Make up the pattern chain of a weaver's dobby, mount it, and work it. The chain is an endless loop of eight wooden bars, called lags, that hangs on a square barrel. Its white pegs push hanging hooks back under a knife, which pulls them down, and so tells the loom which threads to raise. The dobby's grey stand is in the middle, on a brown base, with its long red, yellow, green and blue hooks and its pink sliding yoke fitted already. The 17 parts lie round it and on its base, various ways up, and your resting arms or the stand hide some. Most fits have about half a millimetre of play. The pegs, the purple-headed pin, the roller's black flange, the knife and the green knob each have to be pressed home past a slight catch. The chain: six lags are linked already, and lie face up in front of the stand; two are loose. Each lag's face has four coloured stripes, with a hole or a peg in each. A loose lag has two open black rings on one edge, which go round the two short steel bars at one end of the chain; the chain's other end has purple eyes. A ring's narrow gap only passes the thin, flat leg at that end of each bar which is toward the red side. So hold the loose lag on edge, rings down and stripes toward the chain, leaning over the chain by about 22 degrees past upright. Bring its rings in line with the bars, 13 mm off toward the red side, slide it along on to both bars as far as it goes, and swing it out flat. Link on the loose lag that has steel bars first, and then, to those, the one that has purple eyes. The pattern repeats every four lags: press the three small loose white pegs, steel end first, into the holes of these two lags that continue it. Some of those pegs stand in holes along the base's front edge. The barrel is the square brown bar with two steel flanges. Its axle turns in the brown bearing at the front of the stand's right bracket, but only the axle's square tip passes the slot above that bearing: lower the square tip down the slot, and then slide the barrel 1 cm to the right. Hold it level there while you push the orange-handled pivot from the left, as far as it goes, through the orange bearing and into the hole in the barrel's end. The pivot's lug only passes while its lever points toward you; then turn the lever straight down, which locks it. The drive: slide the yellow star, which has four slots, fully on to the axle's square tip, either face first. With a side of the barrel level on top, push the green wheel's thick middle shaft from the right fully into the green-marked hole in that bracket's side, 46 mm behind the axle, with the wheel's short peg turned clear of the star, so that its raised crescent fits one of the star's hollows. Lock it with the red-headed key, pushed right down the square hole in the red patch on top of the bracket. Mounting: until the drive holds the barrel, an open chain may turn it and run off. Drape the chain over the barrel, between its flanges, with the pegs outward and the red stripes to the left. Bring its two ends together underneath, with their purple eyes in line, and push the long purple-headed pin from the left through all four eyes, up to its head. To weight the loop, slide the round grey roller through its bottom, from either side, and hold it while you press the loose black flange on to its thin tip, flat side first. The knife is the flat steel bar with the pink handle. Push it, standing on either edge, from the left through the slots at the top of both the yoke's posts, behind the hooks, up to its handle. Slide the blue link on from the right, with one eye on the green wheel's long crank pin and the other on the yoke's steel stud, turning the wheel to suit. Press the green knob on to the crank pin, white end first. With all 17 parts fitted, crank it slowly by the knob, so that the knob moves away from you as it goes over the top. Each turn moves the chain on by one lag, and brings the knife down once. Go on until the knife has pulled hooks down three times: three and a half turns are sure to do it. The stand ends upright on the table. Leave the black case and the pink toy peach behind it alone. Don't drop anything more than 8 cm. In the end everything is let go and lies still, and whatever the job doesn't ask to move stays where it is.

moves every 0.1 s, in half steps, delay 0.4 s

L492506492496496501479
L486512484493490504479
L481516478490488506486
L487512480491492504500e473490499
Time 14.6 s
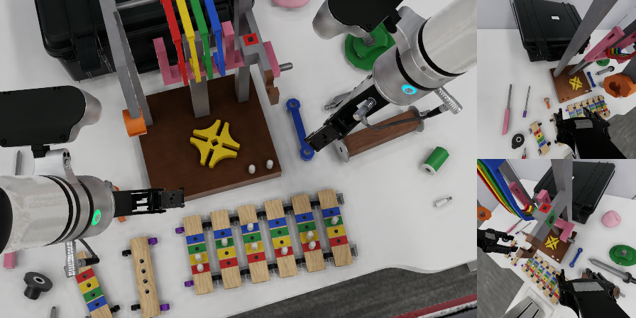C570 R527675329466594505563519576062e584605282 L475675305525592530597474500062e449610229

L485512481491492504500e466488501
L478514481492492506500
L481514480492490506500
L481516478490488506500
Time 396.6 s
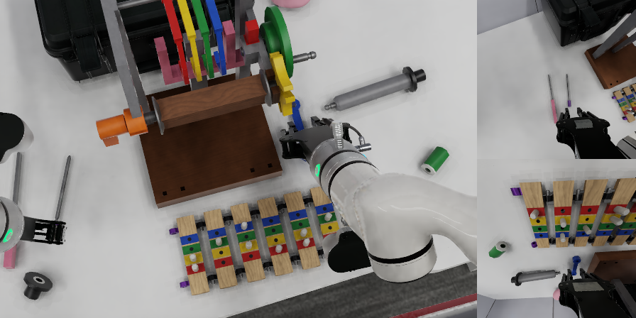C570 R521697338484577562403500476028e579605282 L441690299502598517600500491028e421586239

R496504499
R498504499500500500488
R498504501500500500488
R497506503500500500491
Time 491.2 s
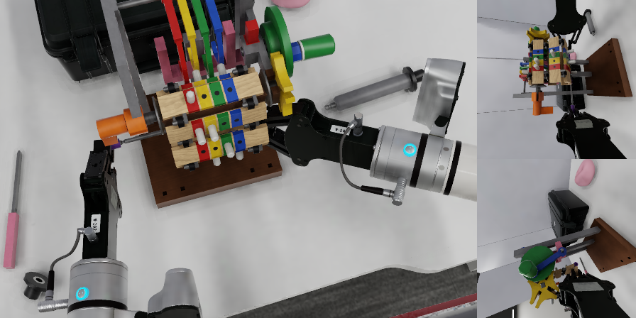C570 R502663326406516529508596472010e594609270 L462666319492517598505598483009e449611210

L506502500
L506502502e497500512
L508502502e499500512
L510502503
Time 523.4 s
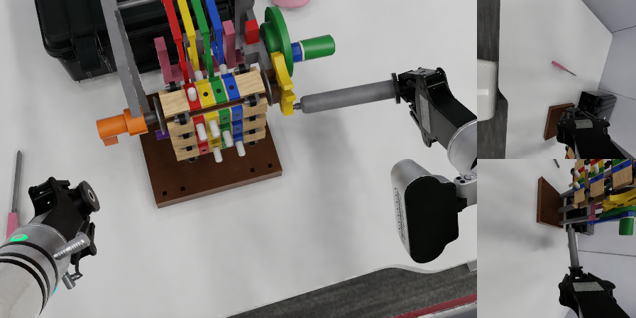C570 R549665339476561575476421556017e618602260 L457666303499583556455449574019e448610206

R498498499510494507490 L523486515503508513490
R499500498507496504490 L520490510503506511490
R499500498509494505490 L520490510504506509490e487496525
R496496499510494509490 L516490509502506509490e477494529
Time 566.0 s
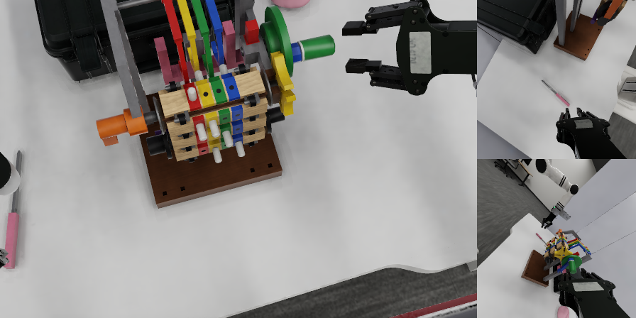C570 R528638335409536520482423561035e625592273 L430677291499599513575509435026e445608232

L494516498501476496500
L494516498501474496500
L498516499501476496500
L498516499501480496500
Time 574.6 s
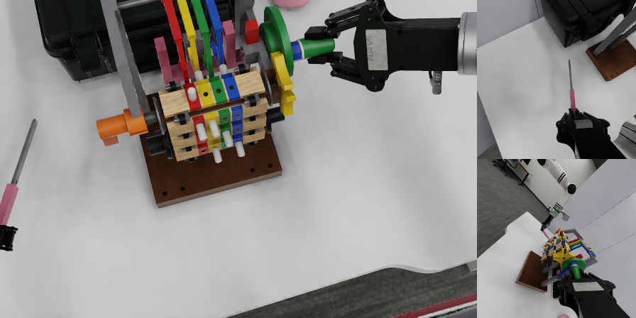C570 R518641338409537519482423562020e619594277 L430682297503599517598500480010e434602231

L504472516499518502491
L503478513501512502491
L503478511500514500491
R499496502 L505474512500518500491
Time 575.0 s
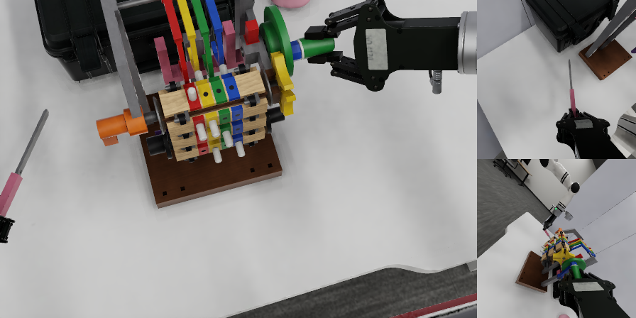C570 R518641338409537519482424562020e619594277 L431677299505599516595500469010e432600233

R499496502 L504472516502518501491
L503474513502516501491
L503478511500512500491
L503478511499514502491
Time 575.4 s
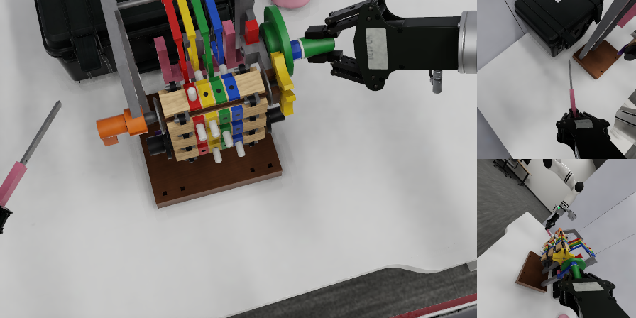C570 R518641338409537519482423562020e619594277 L432673301507599515591500459010e430597236

L503474513501516502491
L504472514502518501491
L504472514500518500491
L503478511500514500491
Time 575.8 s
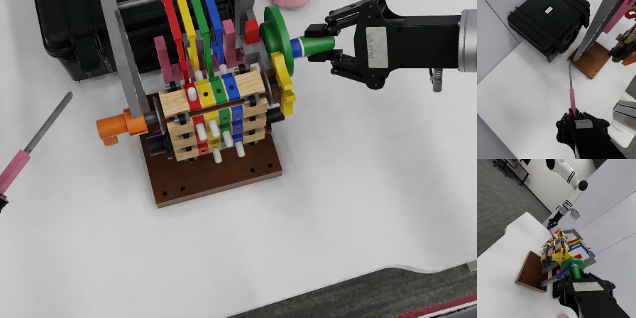C570 R518640338409537519482423562020e619594277 L433668304508599515586501449010e428594240

L503478513502514501491
L503476511502516501491
L504472516502516501491
L504472514502516501491
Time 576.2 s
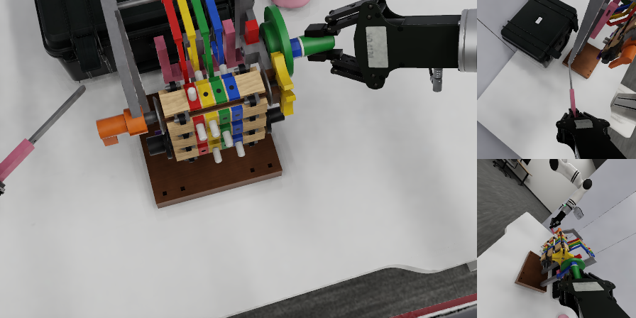C570 R518640338409537519482423562020e619594278 L434663306509599514579501439010e427591243

L503478511502514501491
L503478511500514500491
L503474513500516500491
L504472516502516499491
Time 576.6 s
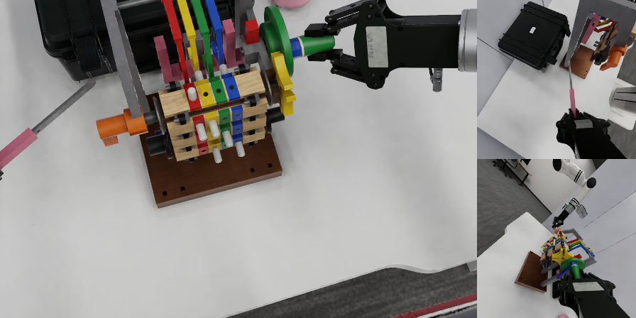C570 R518640338409537519482423562020e619594278 L435658308510599514571502430010e426588246

L504472514502516499491
L503478511502512501491
L503478513502514501491
L502478515502518501491
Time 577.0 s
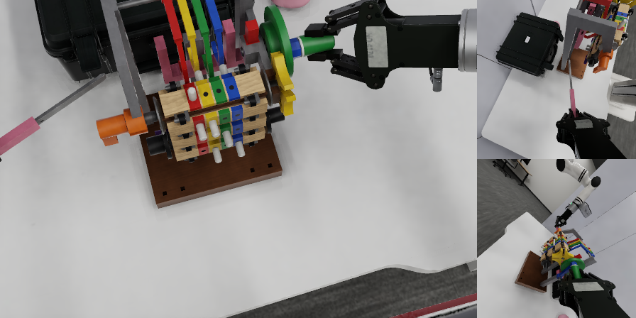C570 R518640338409537519482423562020e619594278 L436653311512598513563503422010e426584249

L503474519502518501491
L503474518502518501491
L501484511500512500491
L496494513500512500491
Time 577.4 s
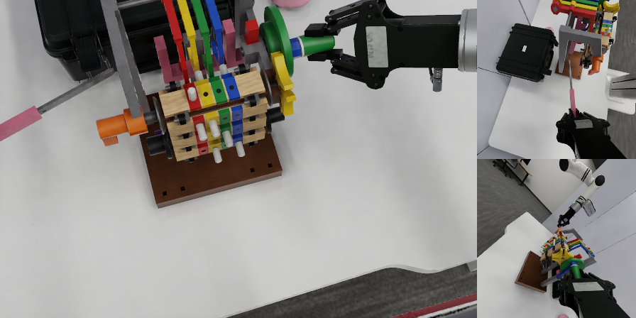C570 R518640338409537519482423562020e619594278 L436649313513598513554504416010e426581252

L495496519502514501491
L494494527502514499491
L495494526502514499491
L494494521502510501491
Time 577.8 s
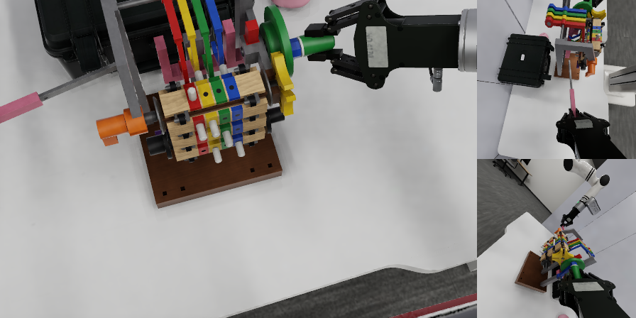C570 R518640338409537519482423562020e619594278 L437645316515598512544504410010e426577256

L496496513502506501491
L503498511502504501491
L507500512502504501491
L508500515502506501491
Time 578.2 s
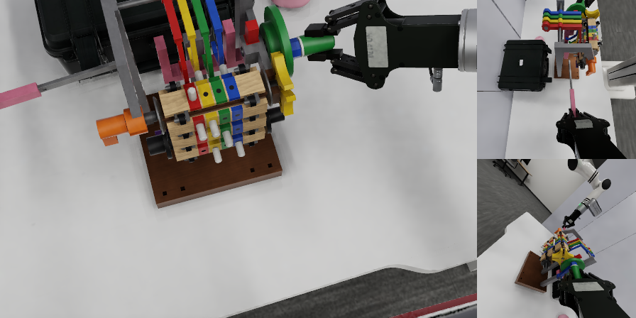C570 R518640338409537519482423562020e619594278 L436645320516598511535505406010e428573260

L509500513
L509500511500504500491
L507502510
L504502507
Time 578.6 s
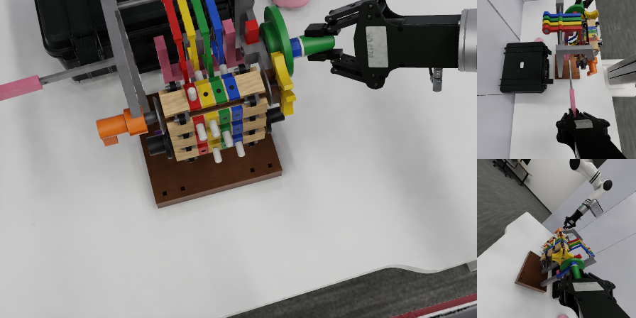C570 R518640338409537519482423562020e619594278 L436644322516598511531506405010e429571262

L505500505
L507500504
L508500502
L508502502
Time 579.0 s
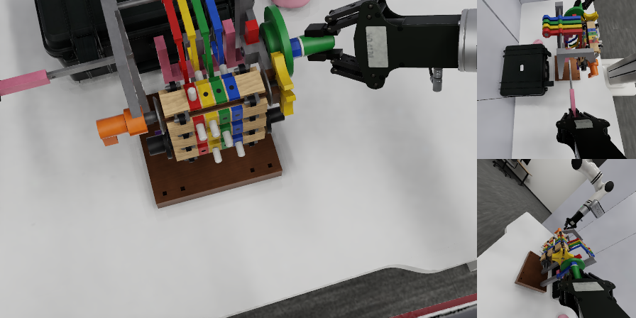C570 R518640338409537519482423562020e619594278 L438644324517598511529505405010e431570264

L508502502
L506502502
L505500504
L507500504
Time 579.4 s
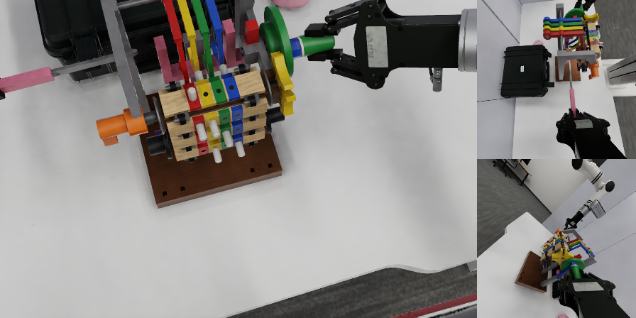C570 R518640338409537519482423562020e619594278 L439644325516598511529506405010e431570265

L508500502
L508502502
L508502502
L506500502
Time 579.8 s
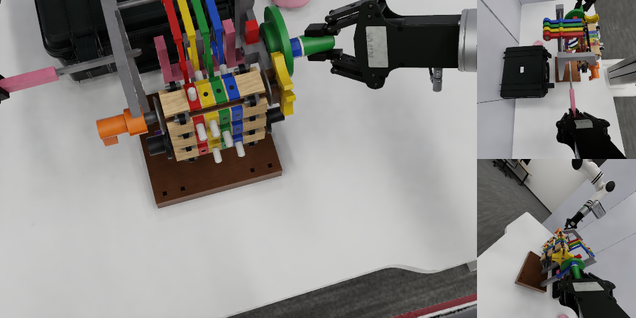C570 R518640338409537519482423562020e619594278 L440644325516598511529505405010e432570265

L507500504
L505500504
hold
hold
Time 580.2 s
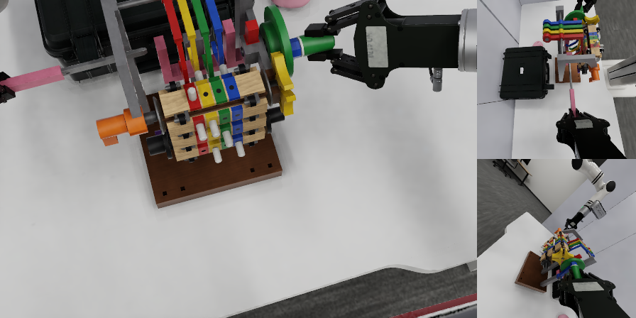C570 R518640338409537519482423562020e619594278 L441644325517598511530505405010e432571265

hold
hold
L502502501500502500491
hold
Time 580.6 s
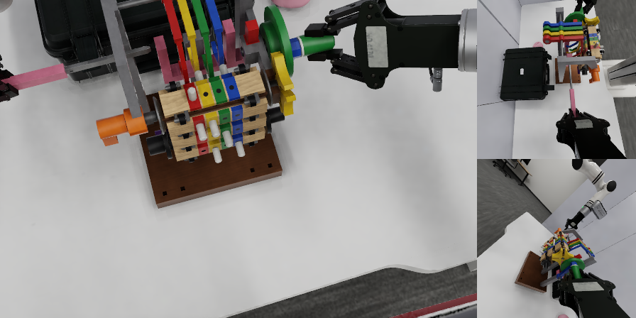C570 R518640338409537519482423562020e619594278 L442644325516598511529505405010e433571265

L504502501
L505500504
L505500504
L505500504
L506500502
L505500504
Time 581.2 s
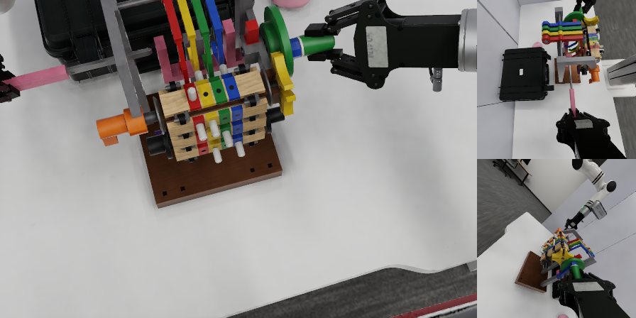C570 R518640338409537519482423562020e619594278 L442644325517598510528505404010e433571266

L503500503
hold
L502500501
L502500499
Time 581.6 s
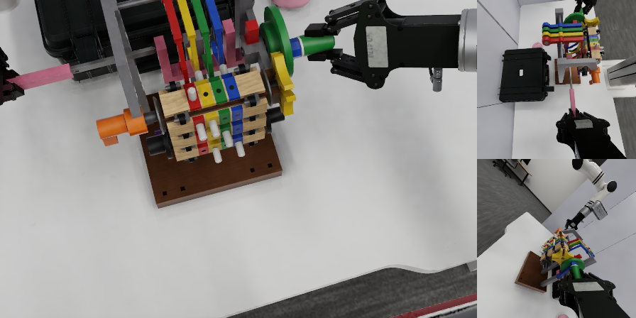C570 R518640338409537519482423562020e619594278 L443644326517598510529505404010e434571266

hold
L502502501
hold
L501500502
L503498505
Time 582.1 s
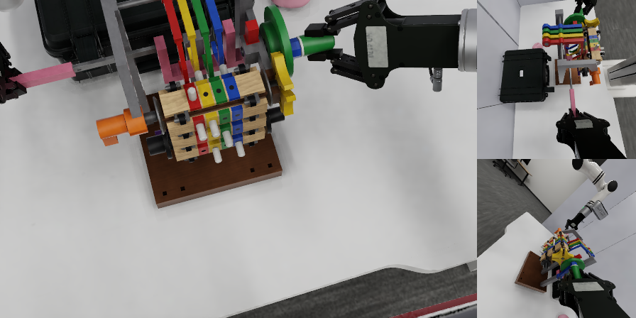C570 R518640338409537519482423562020e619594278 L444644326516598511528506404010e434571266

L503498503
L504498501
L504500499
hold
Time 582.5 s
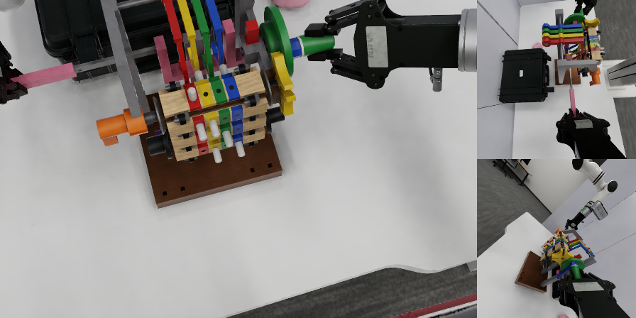C570 R518640338409537519482423562020e619594278 L444644326516598510528505404010e434571266

hold
L504502501
L506502502
L508500502
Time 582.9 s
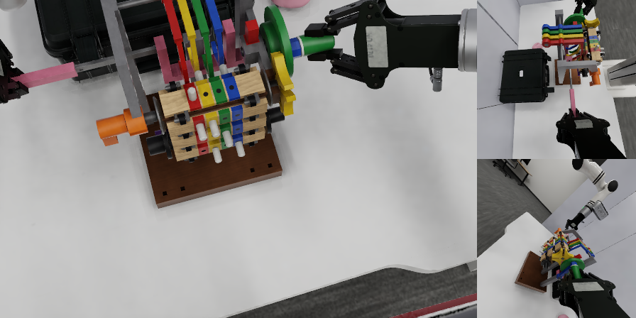C570 R518640338409537519482423562020e619594278 L444644326516598510528505404010e434571266

L508500502
L509500505
L511500505
L512500503
L512498503
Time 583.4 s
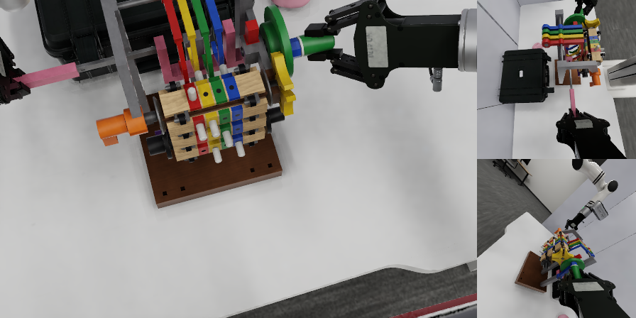C570 R518640338409537519482423562020e619594278 L445645326516598510529505404010e434571266

L511498505
L511498505
L513498506
L513500504
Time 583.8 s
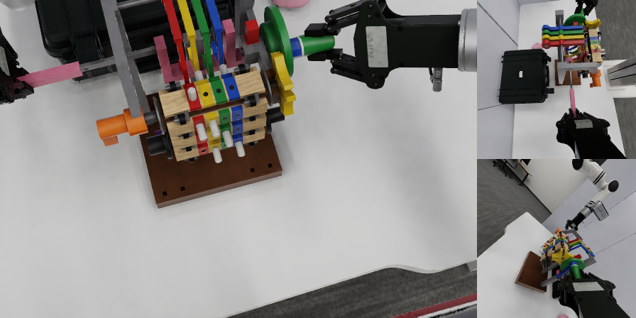C570 R518640338409537519482423562020e619594278 L446645326516598510529505404010e435571267

L513500504
L515498506
L515498506
L500500500500500500491
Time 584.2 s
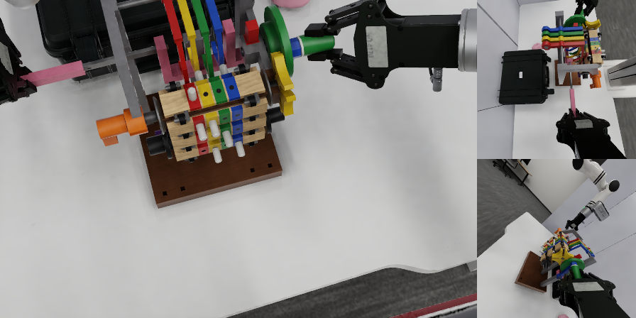C570 R518640338409537519482423562020e619594278 L446645327515598510529505404010e435571267

L500500500
hold
hold
L504498501
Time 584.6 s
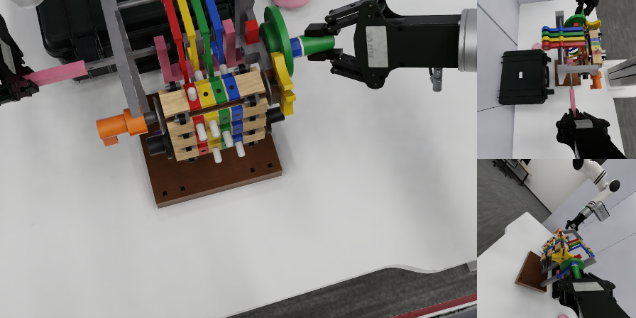C570 R518640338409537519482423562020e619594278 L447645327515598510529505404010e436571267

L506498502
L508498502
L509498505
L511498505
L513500506
L513500504
L515500504
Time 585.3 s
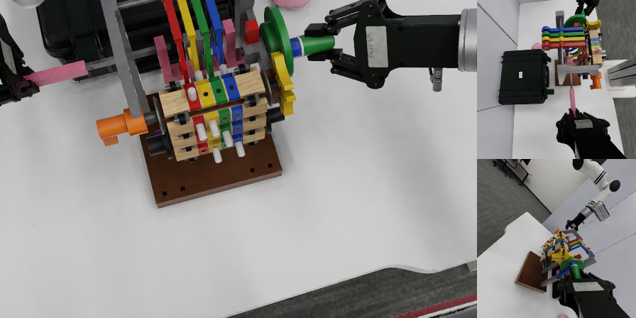C570 R518640338409537519482423562020e619594278 L447645327515598510529505404010e436571267

L517498507
L519498507
L521498508
L521498508
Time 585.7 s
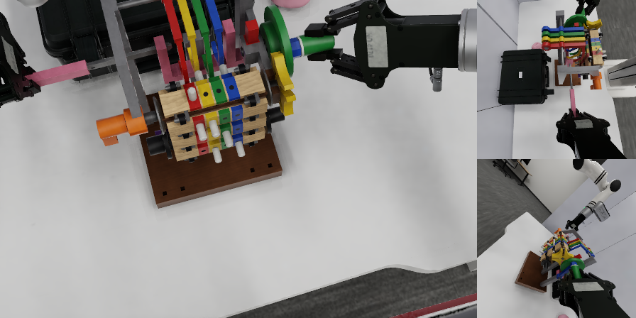C570 R518640338409537519482423562020e619594278 L447645327514599509529505404010e436571268

L521498508
L521498508
L523498508
L523498508
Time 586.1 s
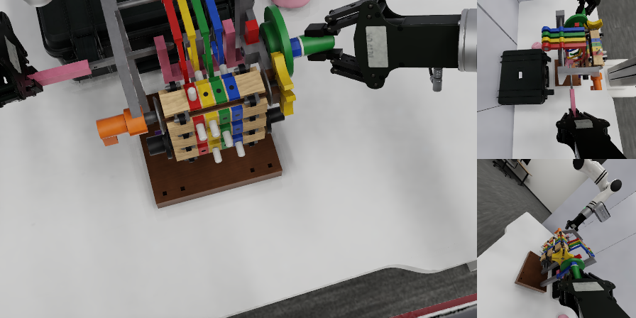C570 R518640338409537519482423562020e619594278 L448645327513599509529505404010e437571268

L523498508
L523498508
L524498509
L524496509
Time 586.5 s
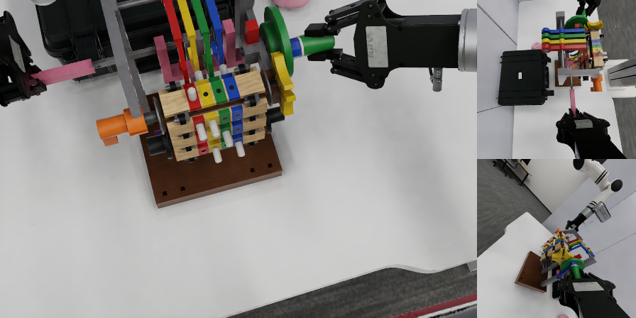C570 R518640338409537519482423562020e619594278 L449645327513599509529505405010e437571268

L524496509
L500500500500500500491
hold
hold
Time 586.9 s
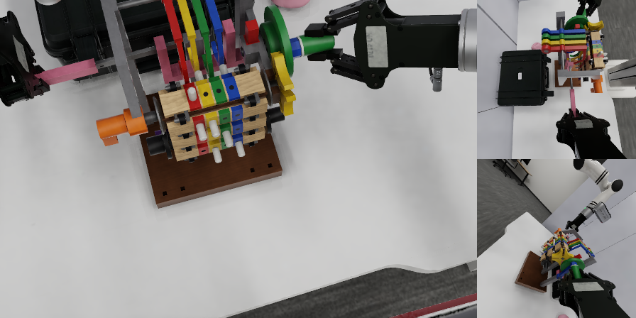C570 R518640338409537519482423562020e619594278 L449645327513599509530505405010e438571269

hold
L506498502
L508498502
L508498502
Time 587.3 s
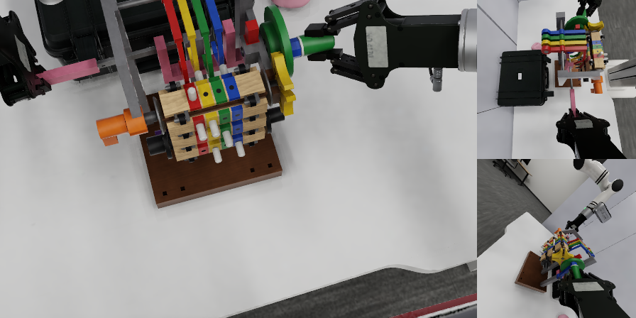C570 R518640338409537519482423562020e619594278 L450645327513599509530505405010e438571269

L510498503
L512498503
L513500506
L515500506
L517500507
L519498507
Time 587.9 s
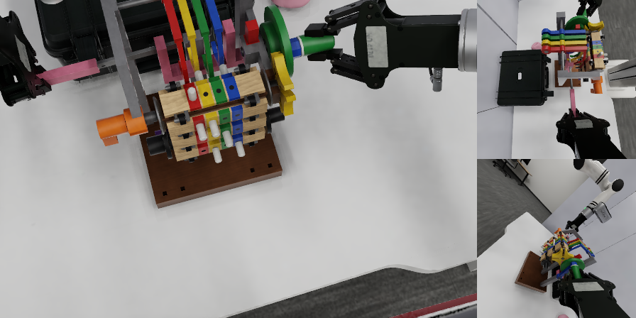C570 R518640338409537519482423562020e619594278 L450645327512599508530504405010e438571269

L521498508
L523498508
L525498507
L525498507
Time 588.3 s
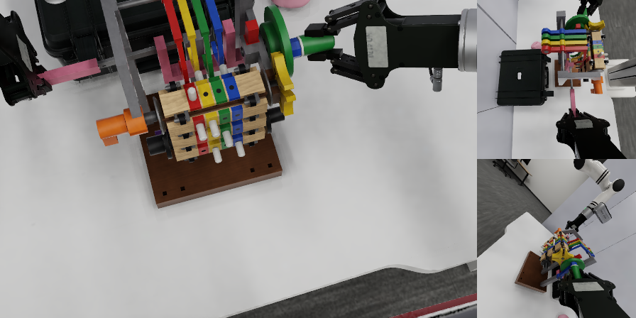C570 R518640338409537519482423562020e619594278 L450645327512599508530504405010e439571269

L524498509
L526498510
L526498510
L528498510
